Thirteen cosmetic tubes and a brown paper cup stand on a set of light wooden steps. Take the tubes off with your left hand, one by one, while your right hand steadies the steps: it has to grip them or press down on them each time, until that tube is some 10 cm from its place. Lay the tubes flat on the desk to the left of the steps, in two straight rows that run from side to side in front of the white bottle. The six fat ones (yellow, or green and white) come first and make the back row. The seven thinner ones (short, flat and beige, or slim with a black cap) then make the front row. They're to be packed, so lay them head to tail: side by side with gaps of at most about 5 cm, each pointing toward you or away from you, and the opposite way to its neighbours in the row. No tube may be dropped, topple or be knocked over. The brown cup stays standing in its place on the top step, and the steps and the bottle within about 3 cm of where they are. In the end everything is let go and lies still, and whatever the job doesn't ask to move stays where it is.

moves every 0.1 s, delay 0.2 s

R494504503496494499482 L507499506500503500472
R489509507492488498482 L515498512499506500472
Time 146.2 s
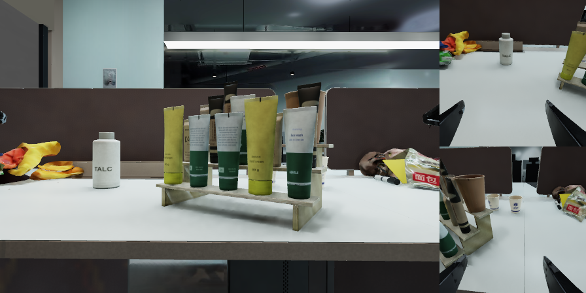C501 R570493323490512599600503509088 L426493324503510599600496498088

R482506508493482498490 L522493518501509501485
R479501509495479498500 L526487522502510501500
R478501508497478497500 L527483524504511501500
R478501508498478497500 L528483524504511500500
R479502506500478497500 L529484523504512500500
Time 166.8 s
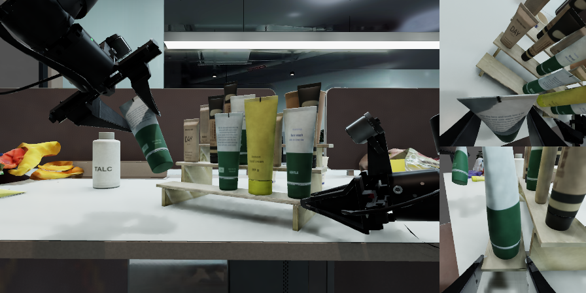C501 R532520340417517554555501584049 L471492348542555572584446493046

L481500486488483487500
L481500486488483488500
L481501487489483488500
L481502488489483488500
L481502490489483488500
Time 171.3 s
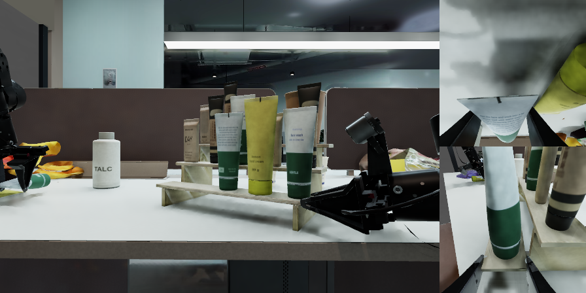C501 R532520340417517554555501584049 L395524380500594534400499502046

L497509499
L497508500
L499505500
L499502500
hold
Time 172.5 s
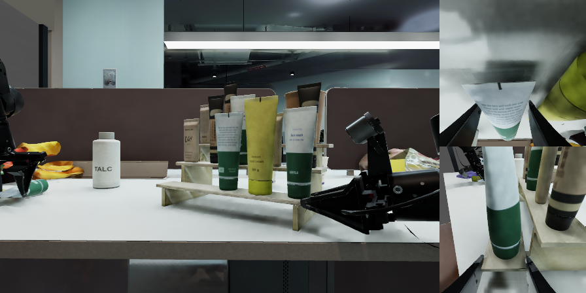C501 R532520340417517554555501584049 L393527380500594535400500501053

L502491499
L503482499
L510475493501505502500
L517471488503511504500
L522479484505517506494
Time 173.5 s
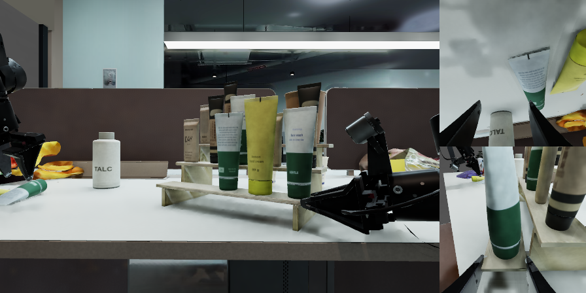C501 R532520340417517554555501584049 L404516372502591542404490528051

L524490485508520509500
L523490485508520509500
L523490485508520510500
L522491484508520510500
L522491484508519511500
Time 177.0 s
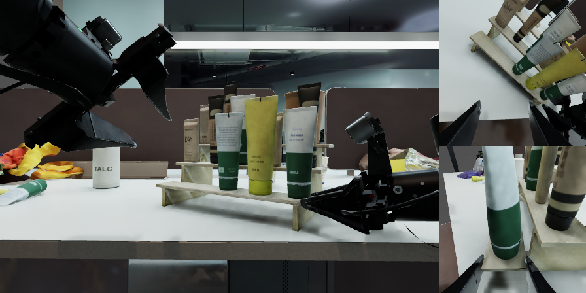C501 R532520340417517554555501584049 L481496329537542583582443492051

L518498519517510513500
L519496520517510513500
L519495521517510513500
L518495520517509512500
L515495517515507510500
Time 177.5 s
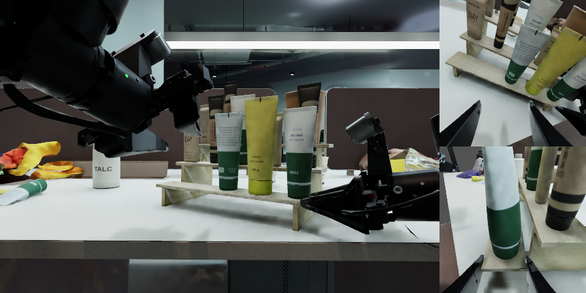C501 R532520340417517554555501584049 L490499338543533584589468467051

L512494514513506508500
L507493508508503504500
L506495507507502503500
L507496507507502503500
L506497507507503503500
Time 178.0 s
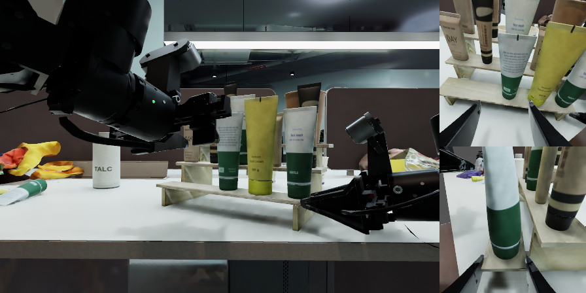C501 R532520340417517554555501584049 L495499344547526585589488455051

L506495507506503503500
L506495507506502503500
L506496507506502503500
L504497505506501502500
L503496503504501500500
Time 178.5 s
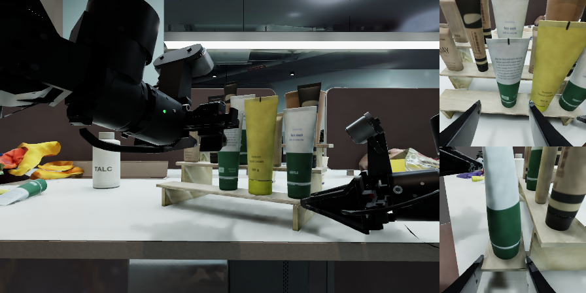C501 R532520340417517554555501584049 L497500347549523584587497451051

L502495502
L501495501
L500496501
L500496501
L500496501
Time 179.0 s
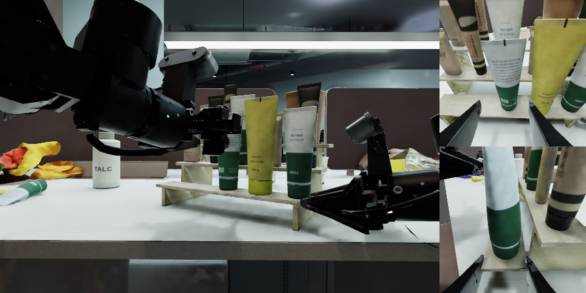C501 R532520340417517554555501584049 L498500348549522584586500450051

L500497500
hold
hold
hold
L504502508
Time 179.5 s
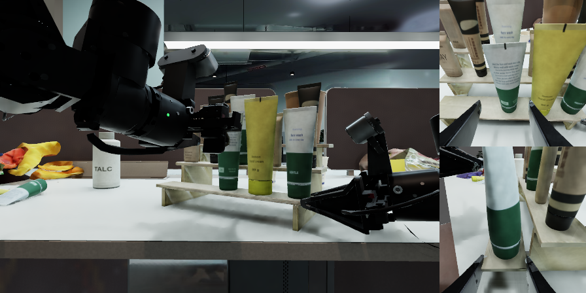C501 R532520340417517554555501584049 L498499348549520585586500450051

L509503515501499500500
L511505519
L510504518
L507503512
L506502509
L506503509
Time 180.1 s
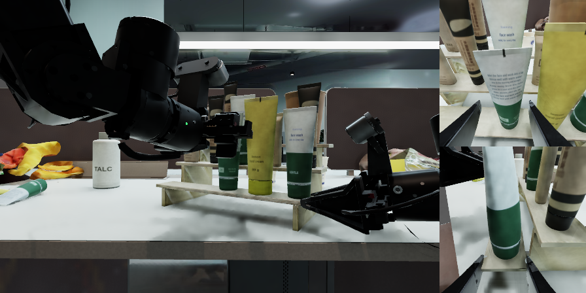C501 R532520340417517554555501584049 L502501355548520585587500451051

L506503509
L505503507500500499500
L503501505
L503500505
L504500506
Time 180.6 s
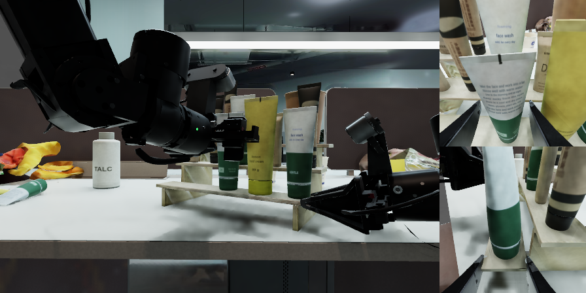C501 R532520340417517554555501584049 L504502359548519585587500451051

L504501506
L502501503500500500494
L501501501500500500494
L500501501500500501488
L500500500500500500488
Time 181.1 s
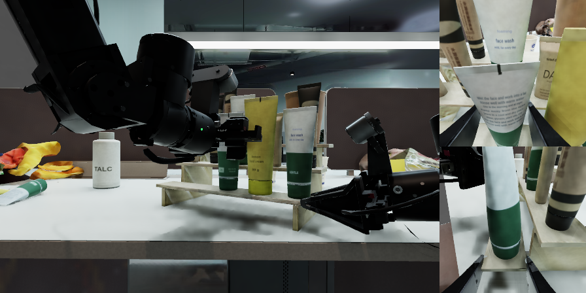C501 R532520340417517554555501584049 L506501361548518586587500451048

L500500500500500500488
L500500500499500500494
L500500500499500500494
L500500500500500500494
L500500500500500500504
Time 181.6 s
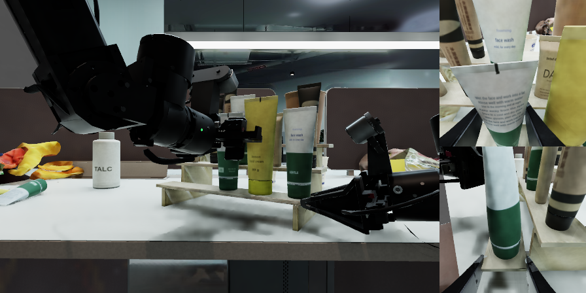C501 R532520340417517554555501584049 L506501361548518586587500451043

L496493495
L493486490499500501500
L485482484496498502500
L479483480493496503500
L470494488489494505500
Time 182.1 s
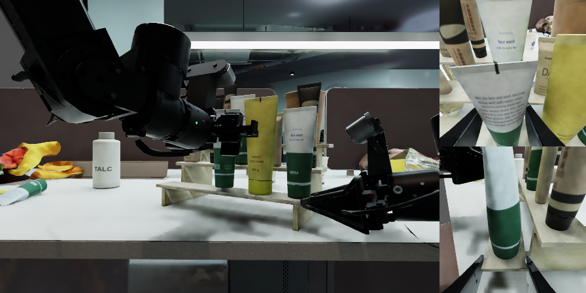C501 R532520340417517554555501584049 L504499358548521585587501450043

L465503497486493507500
L463509505485493507500
L465508509486494506500
L467507511487495505500
L468507511487495505500
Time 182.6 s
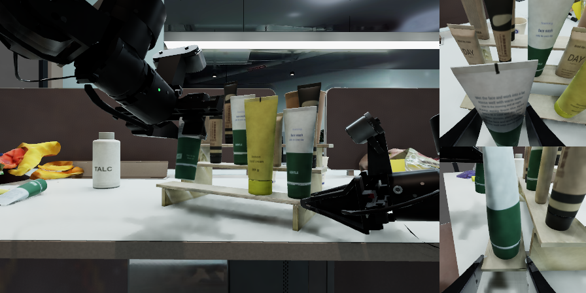C501 R532520340417517554555501584049 L488498355537541583591501459043

L468507512487495504500
L468506512487495504500
L468506512487495504500
L468508512487496504500
L468510512486496504500
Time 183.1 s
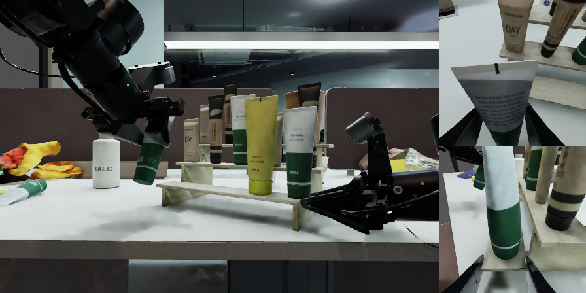C501 R532520340417517554555501584049 L472501361526561575595500468043

L468509512487496504500
L468508511487496504500
L468509511486496504500
L468509511486496503500
L468509510486496503500
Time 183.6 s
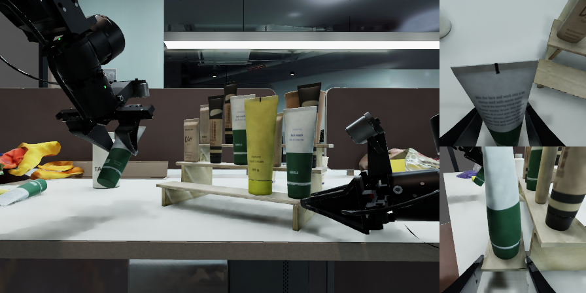C501 R532520340417517554555501584049 L457504367516576564597500476043

L467509510486496503500
L468509510486496503500
L468509510485496502500
L468509509485496502500
L468510508485496502500
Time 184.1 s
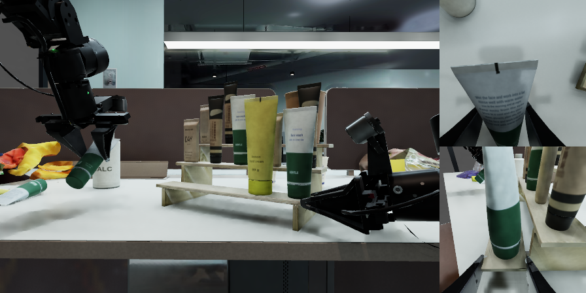C501 R532520340417517554555501584049 L439509374506589544599500486043

L468510507485496501500
L468509507485496501500
L468509506484496501500
L469511505484496501500
L470513503484496500500
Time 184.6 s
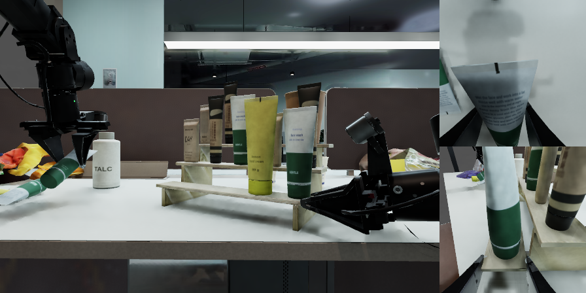C501 R532520340417517554555501584049 L422512381501597524600500494043

L482509498489498500500
L488513494492499500500
L491514496494500500500
L492514498495500500500
L493513497496500500500
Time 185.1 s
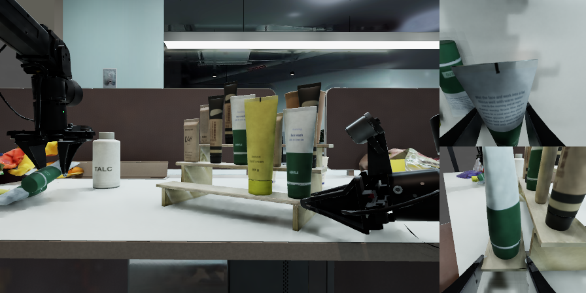C501 R532520340417517554555501584049 L412518384500600509600500499043

L495510497
L497510498
L497509498498501500500
L498508500
L499508500
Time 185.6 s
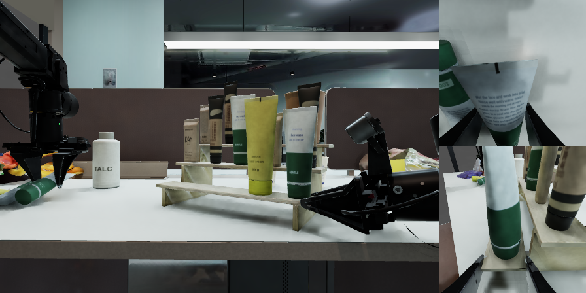C501 R532520340417517554555501584049 L409524384500600505600500500043

L499509500
L499510500
L500509500
L500507499
L500505498
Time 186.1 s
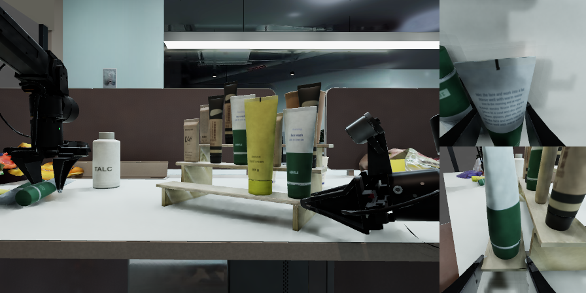C501 R532520340417517554555501584049 L409526385500600505600500499043

L500503498
L500503498
L500503498
L500502497
L500501498
L500501498
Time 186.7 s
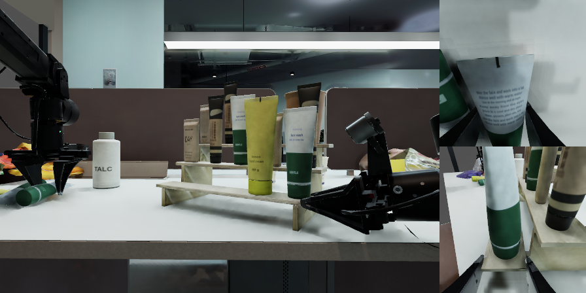C501 R532520340417517554555501584049 L409528385500600505600500499043

hold
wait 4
L500499500500500500514
L500499500500500500511
L500499500500500500506
hold
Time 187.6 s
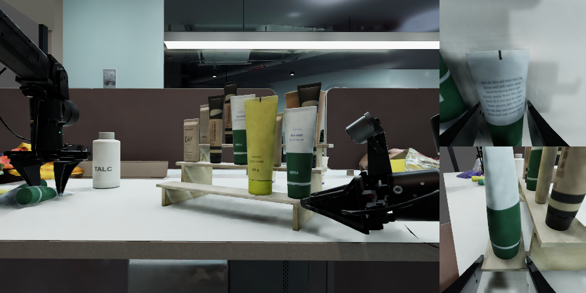C501 R532520340417517554555501584049 L409528384500600504600500499051

L501490501
L503480501501500500500
L511475496504501500500
L520474491507502500500
L528477491511504500510
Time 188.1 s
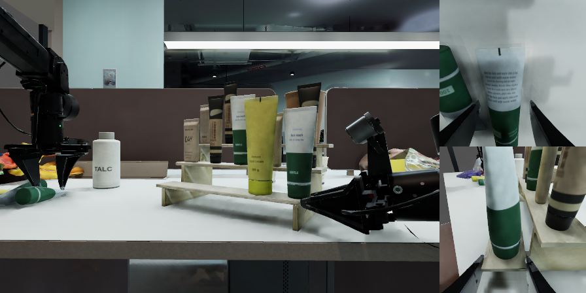C501 R532520340417517554555501584049 L409524385500600505600500499054

L532482491514504499510
L533488490514504499506
L533487492515504498500
L533487492516504498500
L533487491515504498500
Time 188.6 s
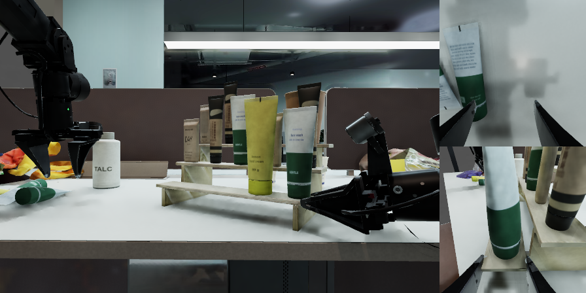C501 R532520340417517554555501584049 L423516376501598518600500491063

L534486491515504497500
L533486490515504497500
L533486490514504497500
L533487490514504497500
L533487490514504497500
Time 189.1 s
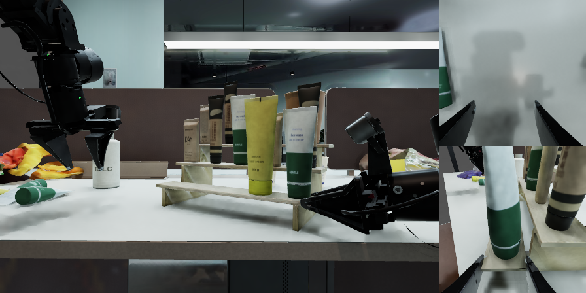C501 R532520340417517554555501584049 L439512368507592537598500482063

L533486490514504497500
L533486490514504496494
L533486489514504496494
L532486489514504496495
L533486489514503495500
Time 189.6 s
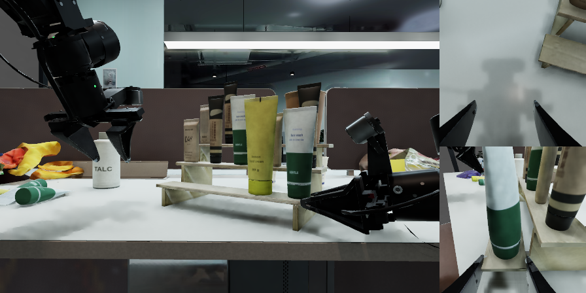C501 R532520340417517554555501584049 L455507361515584553596500473060

L533486489514503495500
L533485489514503495500
L533484489514504494500
L533484488514504494500
L533485488513503493500
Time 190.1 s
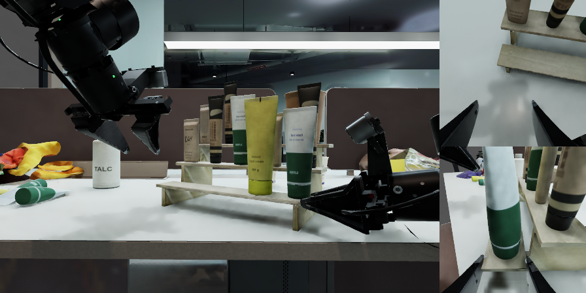C501 R532520340417517554555501584049 L470503353524571566594501465057

L533485488513503493500
L533484488513503493500
L534484488513504493500
L534484489513504492500
L534486490513504492500
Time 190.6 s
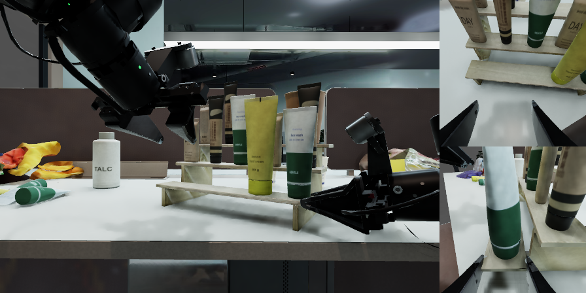C501 R532520340417517554555501584049 L486498345535556575590501457057

L522490495509501494500
L520491497508501494500
L521493497508501494500
L523494495508503494500
L515493498506502496500
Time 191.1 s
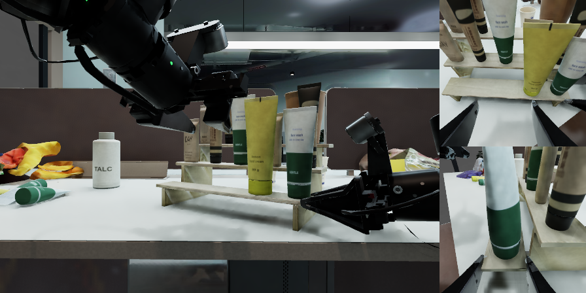C501 R532520340417517554555501584049 L499495340543542579588501452057

L512493501505501496500
L512496501505501496500
L513495501505501496500
L511494501504501496500
L509495501504500497500
